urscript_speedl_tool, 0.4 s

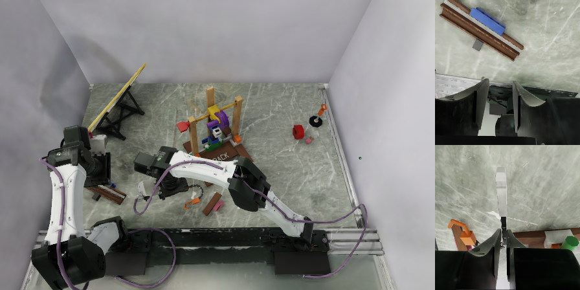R -113 900 354, -2 100 1, -39 -2 92, 8. L -372 815 339, -9 95 29, 99 6 11, 35. Camera 963, 1 86 51, 100 -1 0

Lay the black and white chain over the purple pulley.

speedl(in_tool([-0.001, 0.000, 0.028, 0.00, 0.00, 0.00]), a=5) # right
rq_move(255) # right
speedl(in_tool([0.000, 0.000, 0.000, 0.00, 0.00, 0.00]), a=5) # left
rq_move(148) # left
